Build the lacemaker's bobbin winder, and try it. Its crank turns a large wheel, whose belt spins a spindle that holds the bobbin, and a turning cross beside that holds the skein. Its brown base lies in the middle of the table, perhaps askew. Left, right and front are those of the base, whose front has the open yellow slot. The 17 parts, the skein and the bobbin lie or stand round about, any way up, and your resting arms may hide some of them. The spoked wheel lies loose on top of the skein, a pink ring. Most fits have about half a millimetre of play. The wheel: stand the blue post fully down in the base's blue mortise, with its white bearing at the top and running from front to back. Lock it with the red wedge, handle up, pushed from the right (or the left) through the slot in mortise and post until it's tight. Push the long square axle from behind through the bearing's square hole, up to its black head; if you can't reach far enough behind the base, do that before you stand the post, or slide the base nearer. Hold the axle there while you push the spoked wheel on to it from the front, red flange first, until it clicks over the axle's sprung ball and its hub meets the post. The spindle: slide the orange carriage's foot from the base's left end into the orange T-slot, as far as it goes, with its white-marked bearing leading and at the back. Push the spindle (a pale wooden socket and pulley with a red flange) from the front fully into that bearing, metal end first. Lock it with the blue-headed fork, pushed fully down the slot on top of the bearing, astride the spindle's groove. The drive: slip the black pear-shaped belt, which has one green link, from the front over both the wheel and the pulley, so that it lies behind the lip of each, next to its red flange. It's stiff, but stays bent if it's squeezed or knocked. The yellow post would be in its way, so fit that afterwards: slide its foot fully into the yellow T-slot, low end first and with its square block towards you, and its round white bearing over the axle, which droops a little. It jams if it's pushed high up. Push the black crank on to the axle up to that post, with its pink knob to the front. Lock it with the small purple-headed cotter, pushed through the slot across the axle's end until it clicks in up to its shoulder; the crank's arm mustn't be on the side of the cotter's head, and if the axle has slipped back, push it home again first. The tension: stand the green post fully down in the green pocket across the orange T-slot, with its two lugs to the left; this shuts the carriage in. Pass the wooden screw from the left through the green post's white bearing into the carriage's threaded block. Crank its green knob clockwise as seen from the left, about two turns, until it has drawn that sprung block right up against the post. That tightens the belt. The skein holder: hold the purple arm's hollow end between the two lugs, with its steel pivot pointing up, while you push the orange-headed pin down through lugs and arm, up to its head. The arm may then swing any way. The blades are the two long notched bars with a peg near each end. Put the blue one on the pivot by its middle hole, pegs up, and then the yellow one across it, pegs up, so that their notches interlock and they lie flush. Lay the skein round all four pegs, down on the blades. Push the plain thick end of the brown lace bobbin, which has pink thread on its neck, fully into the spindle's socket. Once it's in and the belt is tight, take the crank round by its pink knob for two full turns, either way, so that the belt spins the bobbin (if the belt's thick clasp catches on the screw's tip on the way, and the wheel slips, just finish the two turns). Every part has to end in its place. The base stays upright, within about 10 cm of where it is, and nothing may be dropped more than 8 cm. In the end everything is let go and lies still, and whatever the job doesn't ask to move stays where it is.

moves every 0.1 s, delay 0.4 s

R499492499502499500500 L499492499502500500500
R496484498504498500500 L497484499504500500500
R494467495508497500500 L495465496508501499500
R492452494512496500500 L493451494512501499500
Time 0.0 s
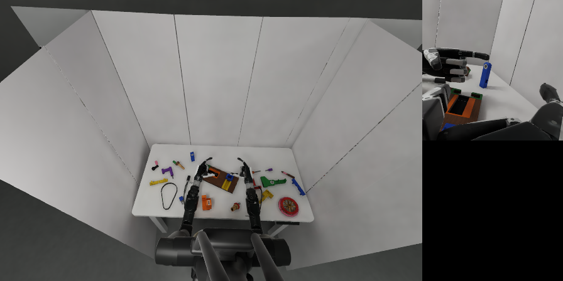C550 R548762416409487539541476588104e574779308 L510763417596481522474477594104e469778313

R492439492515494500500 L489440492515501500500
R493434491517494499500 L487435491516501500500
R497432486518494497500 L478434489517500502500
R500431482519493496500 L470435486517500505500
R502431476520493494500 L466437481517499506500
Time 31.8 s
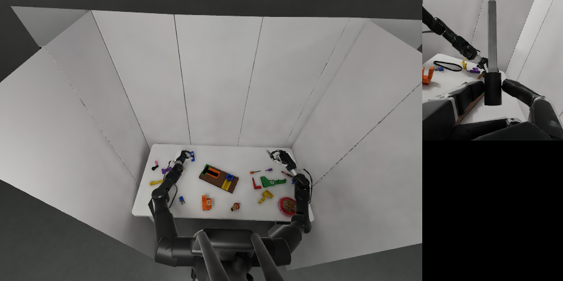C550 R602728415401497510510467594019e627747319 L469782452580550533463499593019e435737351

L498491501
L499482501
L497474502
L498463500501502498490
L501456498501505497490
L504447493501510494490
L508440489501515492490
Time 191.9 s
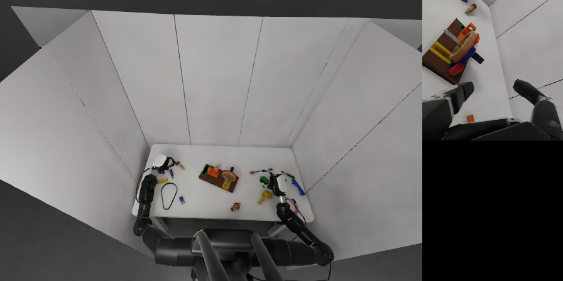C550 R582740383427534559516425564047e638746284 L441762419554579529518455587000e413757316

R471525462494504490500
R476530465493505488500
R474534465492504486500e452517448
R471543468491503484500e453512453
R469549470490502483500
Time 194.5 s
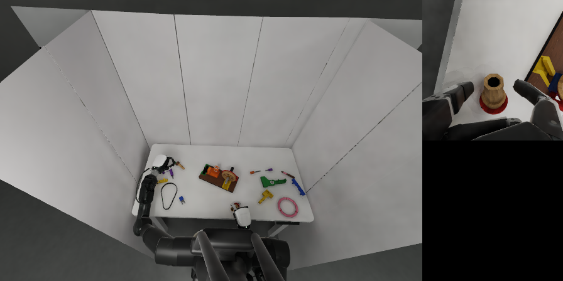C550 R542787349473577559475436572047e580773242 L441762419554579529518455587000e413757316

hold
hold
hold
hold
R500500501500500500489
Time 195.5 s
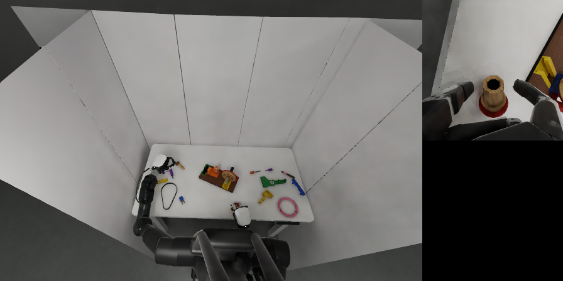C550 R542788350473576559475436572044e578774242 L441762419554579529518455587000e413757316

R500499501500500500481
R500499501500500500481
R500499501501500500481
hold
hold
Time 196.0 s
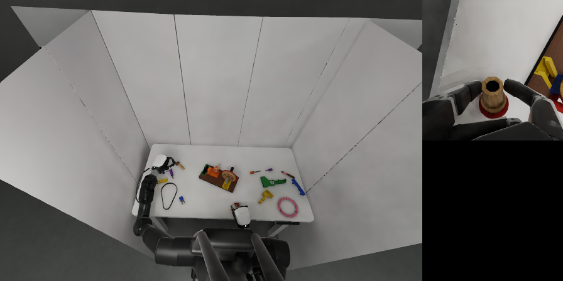C550 R542788351473577559474436572023e578774243 L441762419554579529518455587000e413757316

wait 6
R500497500
R500493499499500499490
R500485499
R500476499501499499490
R493472498505496497490
R487472497508492495490
R475477495513485490490
R468480494518481486490
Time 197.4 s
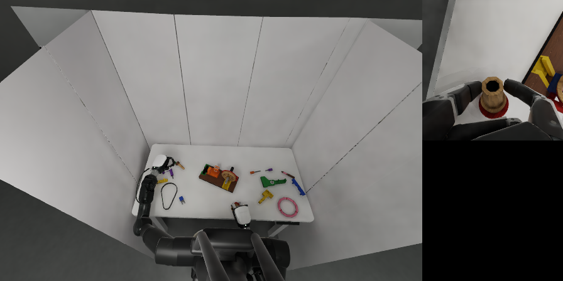C550 R542785351474577558474437573023e579774244 L441762419554579529518455587000e413757316

R462483493520478484490
R461485493521477483490
R463487494520478484490
R466487495519479485490
R476489497514485489490
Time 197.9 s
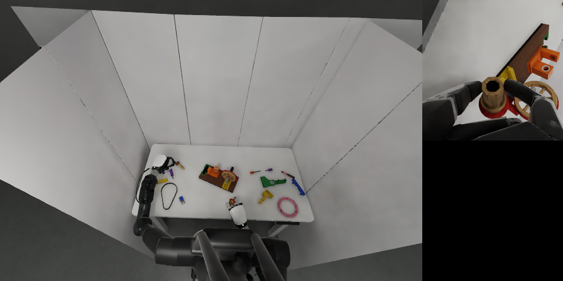C550 R532773350474568568450430551023e584775248 L441762419554579529518455587000e413757316

R485490499509490494490
R492494500505495497490e512500520
R497498500502498499490e510499512
hold
hold
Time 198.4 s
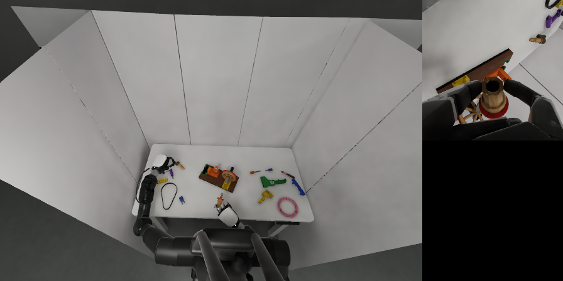C550 R517767348466555576423437512023e593778263 L441762419554579529518455587000e413757316

hold
hold
R497496503498500500490
R493490506497500500490
R482478511495497501490
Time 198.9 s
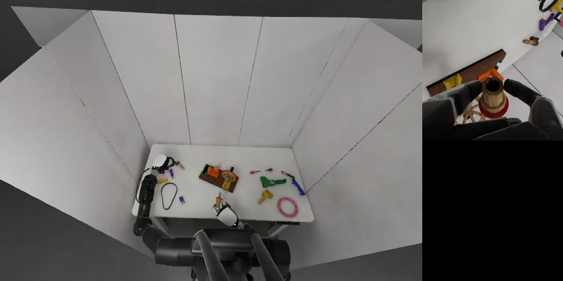C550 R516766348465553577422438507023e596778268 L441762419554579529518455587000e413757316

R473468516493495501490e488506558
R463463520492493499490e482504579
R456462522492491498490
R449468521492489494490
R447475520491488491490e459478594
R449487520490489484490e462464596
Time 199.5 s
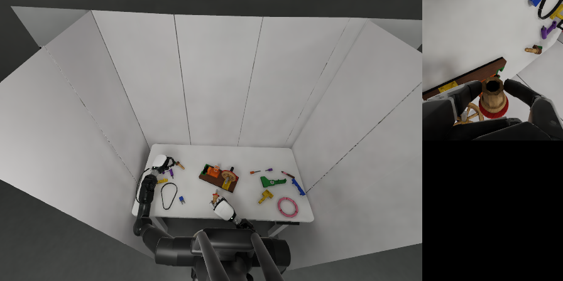C550 R510762353464565567421441515023e592779281 L441762419554579529518455587000e413757316

R452496520490488478490
R462505519492489473490
R472512521495492470490
R488519524497495467490e474440558
R499523526499498466490e478437551
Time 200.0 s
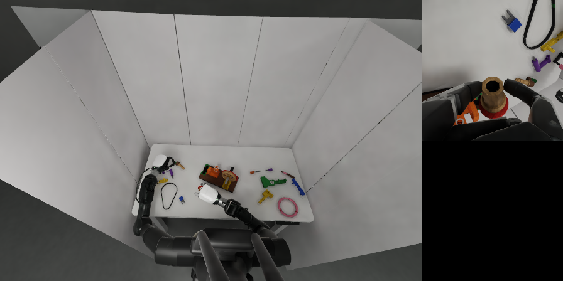C550 R488757362467586540410459514023e578772321 L441762419554579529518455587000e413757316

R515522536503502464490
R525522540504505464490
R531518541505508465490
R532515538506510466490e476452518
R531513535508511470490e477456514
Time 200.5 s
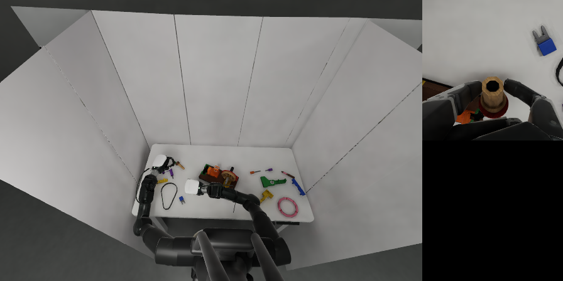C550 R482768371514596524401513507023e564748349 L441762419554579529518455587000e413757316

R531510536511511472490
R523507525508508480490
R514506515505506487490
R505502507503503494490e491487501
R500500502e496491502
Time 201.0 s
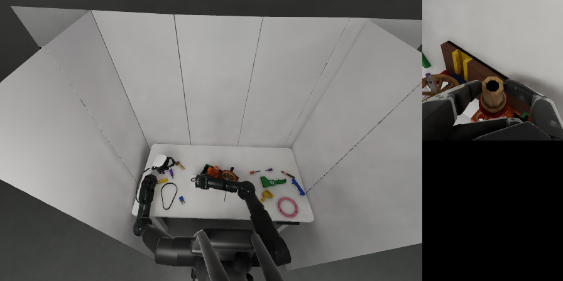C550 R498778388567572520426562524023e555729358 L441762419554579529518455587000e413757316

R499498503
hold
hold
hold
R500500502
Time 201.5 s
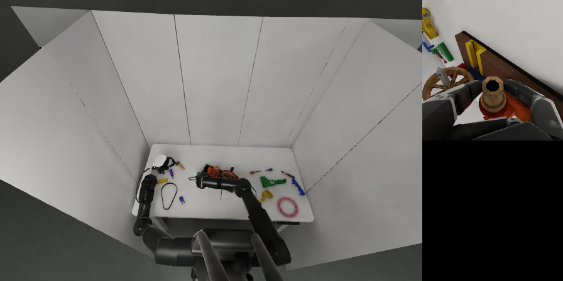C550 R504780393579559518439572532023e549723359 L441762419554579529518455587000e413757316

R502500505499500501490
R502500506
R503499506e501483505
R503499507e500479505
R505495512503500499490
R505496508
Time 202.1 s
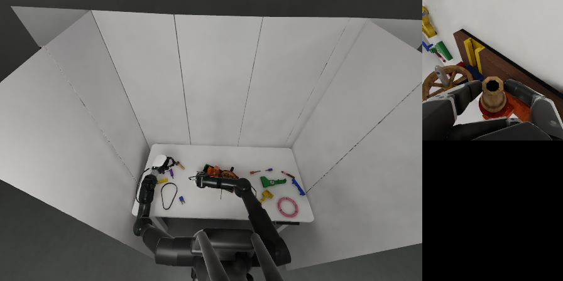C550 R504780394578559519438572532023e549722359 L441762419554579529518455587000e413757316

R502499502
hold
hold
hold
R501500501
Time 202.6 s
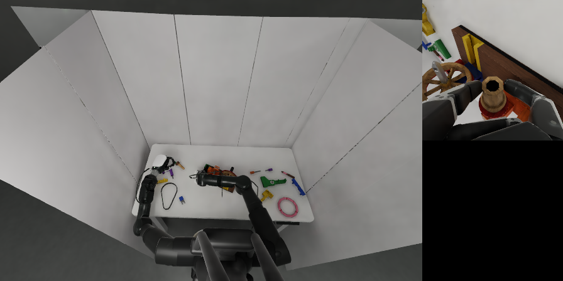C550 R504780396578560519438571532023e549717360 L441762419554579529518455587000e413757316

R501499502
R501499503
R502499503e498485502
R502500503e496483502
R503498509503499498490
R503498508503500498490
R504500507
R503499505e498490501
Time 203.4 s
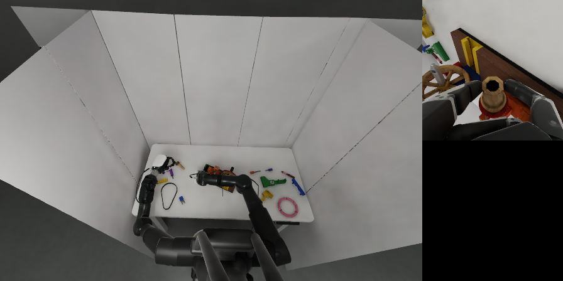C550 R504781396577561517437571530023e549715360 L441762419554579529518455587000e413757316

R503498504e498487501
R503496506
R502497505
R502499503
R501499501
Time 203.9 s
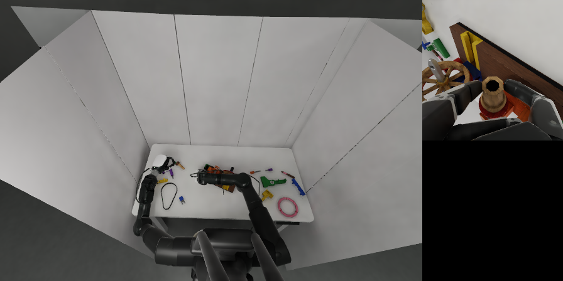C550 R506781398578560518438572531023e548712361 L441762419554579529518455587000e413757316

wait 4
R501500501
R502500502
R503499504
R504499506501501499490
R504499505e498492500
R505499505e498491500
R504498506
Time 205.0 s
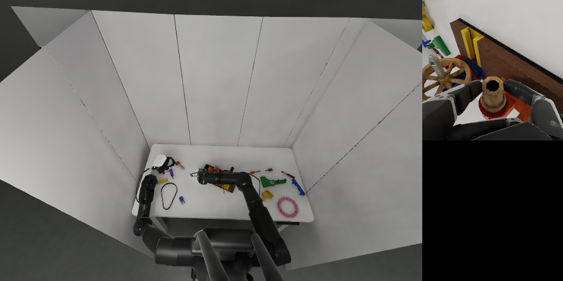C550 R506780399578559519438571532023e548710361 L441762419554579529518455587000e413757316

R504499505
R503498503
R503498502
R503499502
R503499502
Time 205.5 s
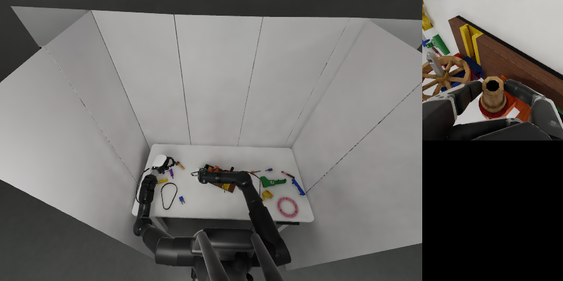C550 R507780401578559519438571532023e547708361 L441762419554579529518455587000e413757316

R503498502
R503499502
R503499502
R503499502
R502499501
R502499501
R502499502
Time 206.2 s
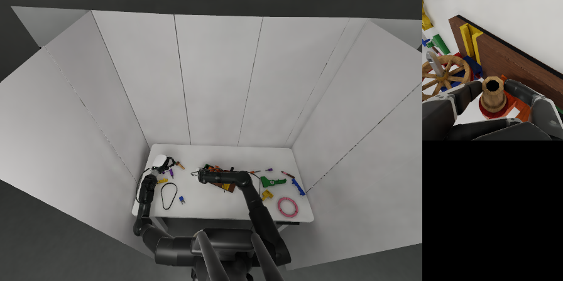C550 R507780401578559519438572532023e547708361 L441762419554579529518455587000e413757316

R502499501
R502499501
R502499501
R501499501
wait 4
R501499501
R502499500499500501490
R502500501500500502490
R502501503501500504490
R502501504500501501490
R502500504499501498490
R501499504498500496490
R501499502498500495490e486495496
R501500503500500499490e495494499
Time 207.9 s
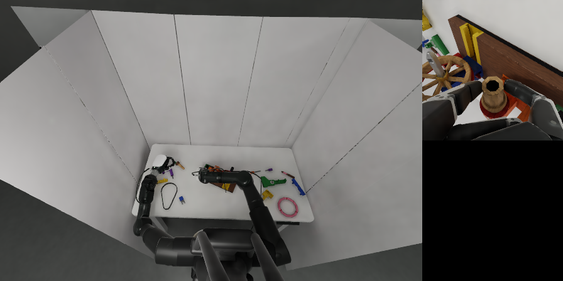C550 R507780401577560519437570533023e549707361 L441762419554579529518455587000e413757316

R502500504502499502490
R502501504503499505490
R502502504502499505490
R502502505501500501490
R500501504499500497490
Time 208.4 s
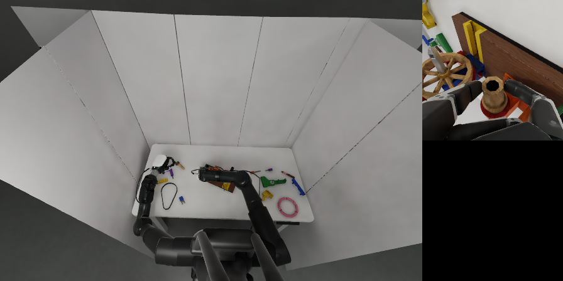C550 R508779402579558517439573532023e546706361 L441762419554579529518455587000e413757316

R500500504498500496490
R500500505499500496490
R501501506501500499490
R502501507502500503490
R502501506502499503490
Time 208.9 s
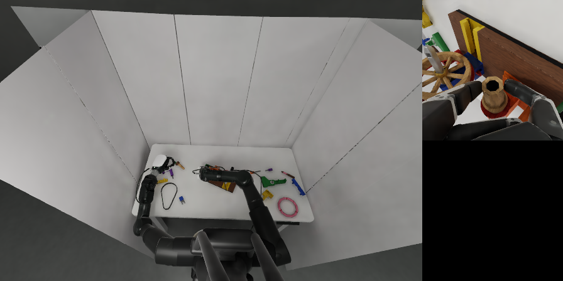C550 R509779403578559518438572532023e548706361 L441762419554579529518455587000e413757316

R502501506
R502501506
R502501506
R502501506
R502501506
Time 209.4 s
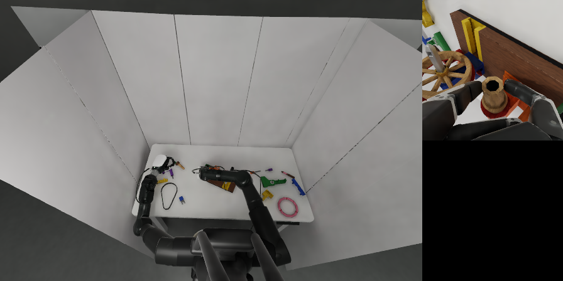C550 R509779404579559518439573531023e547706361 L441762419554579529518455587000e413757316

R502501506
R502501506
R502501506
R502501506
R502501506
R502501506
R502501506
R502501504501500500519
R501501501500500500519
R501501501500500500515
R495503496499499502505
R493504495499498502500
R492504495498498502500
R493504495498497501500
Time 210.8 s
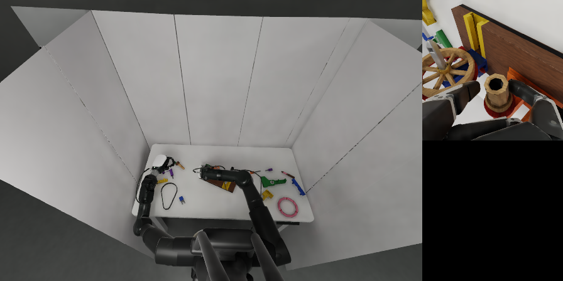C550 R511778405580557518440573534031e548705361 L441762419554579529518455587000e413757316

R492504495498497501500
R492504495499498502500
R493504495
R494503495
R496503496
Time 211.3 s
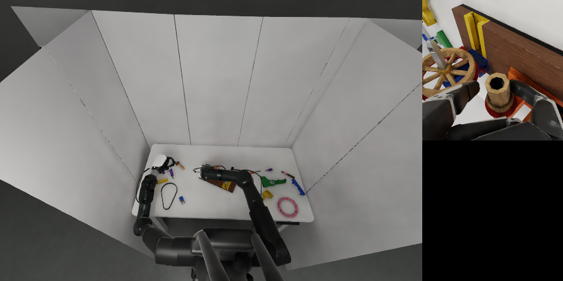C550 R512778405580557517440573534032e548705362 L441762419554579529518455587000e413757316

R498502497
R499502498
R499501499
hold
hold
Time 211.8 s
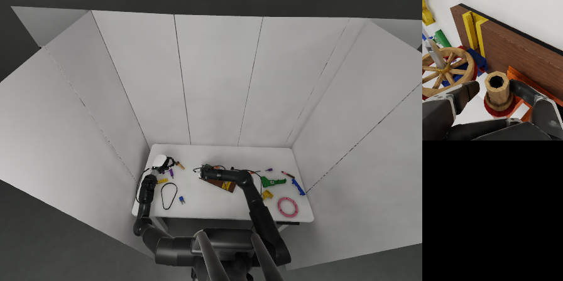C550 R511778406579558518440572534032e548705361 L441762419554579529518455587000e413757316

hold
R494499502
R487498503
R479496505
R474495507
R476494507
R480494505
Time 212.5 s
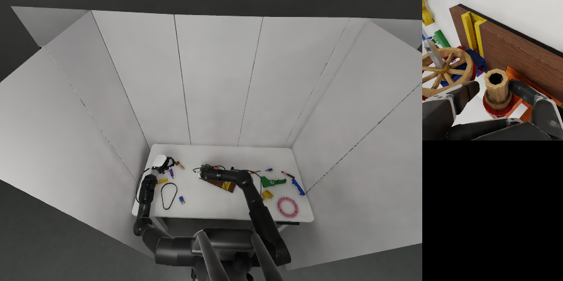C550 R510779406579558518440572534032e547706361 L441762419554579529518455587000e413757316

R490496503501499501465
R497497501503499503465
R501497499507500506494
R503497498510500509500
R504497493512498512500
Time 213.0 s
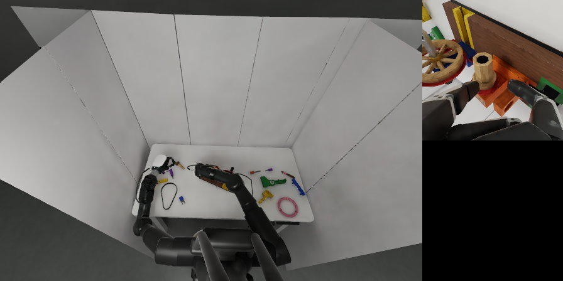C550 R501777409579559518439572533021e537708357 L441762419554579529518455587000e413757316

R504497489513497513500
R505498486513498512500
R505498486512499512500
R504498485511498510500e536551500
R506504480507500511500
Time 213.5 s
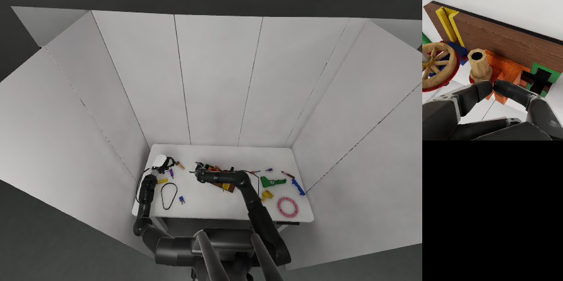C550 R499775408570565530429555545000e546707361 L441762419554579529518455587000e413757316

R508510475506499509500
R509509474509497506500
R513519477508493500500
R516530481505490494500e526536487
R519532496502492491500e525531488
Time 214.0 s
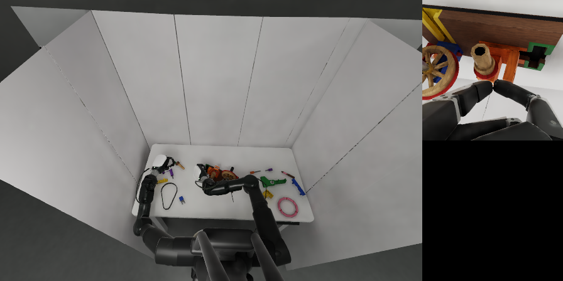C550 R500770404556564552420527553000e561720361 L441762419554579529518455587000e413757316

R519532506499496492500
R514518509499499496500
R510506510
R504501506e506512494
R502500503e504512494
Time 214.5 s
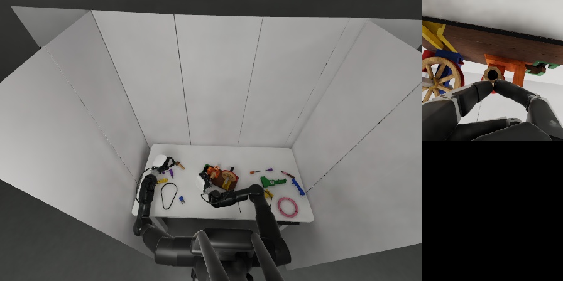C550 R504778398550555567414524544000e570736356 L441762419554579529518455587000e413757316

R502503500
R502503500
hold
hold
hold
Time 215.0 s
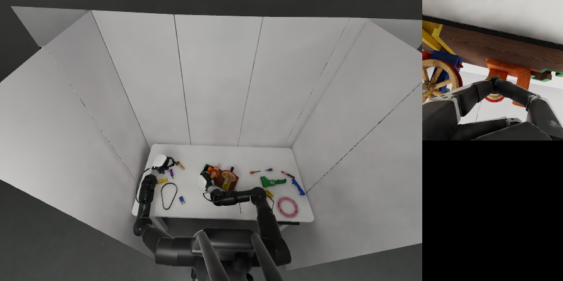C550 R507780401551554567414526544000e574740354 L441762419554579529518455587000e413757316

R501500502
R502499504
R504499506e505510494
R504499508e506512493
R505502505
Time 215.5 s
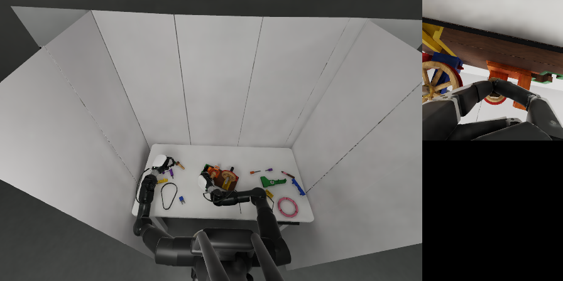C550 R507781401551554567414527544000e574741354 L441762419554579529518455587000e413757316

R507501507
R509500509501503499500
R511500510502504499500e504506496
R511499511502504499500e504507496
R512499512501504499500
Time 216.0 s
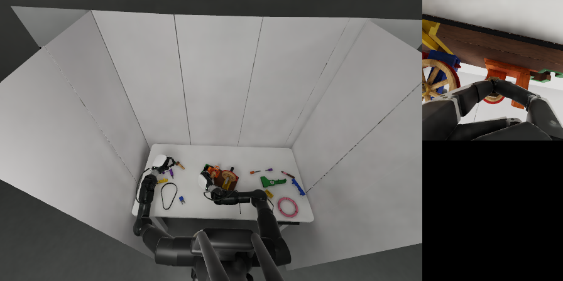C550 R507780402549555567413526542000e575744352 L441762419554579529518455587000e413757316

R512499512501504499500
R512499512501504498500
R513499511502504498500
R513498511502504499500
R513498511502504499500
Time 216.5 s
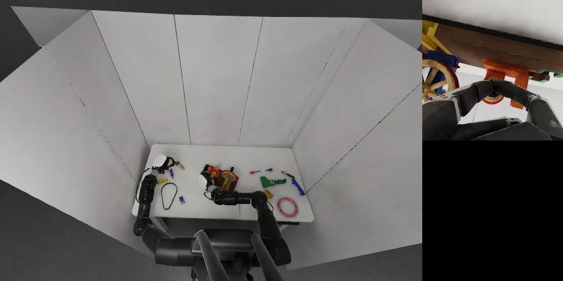C550 R507780402549555568413526542000e576746351 L441762419554579529518455587000e413757316

R512498511502504498500
R512498511502505498500
R512498511502505498500
R512498511502504498500
R513498512502504499500
R512498511502504499500
R512498511502504498500
R512498511502504498500
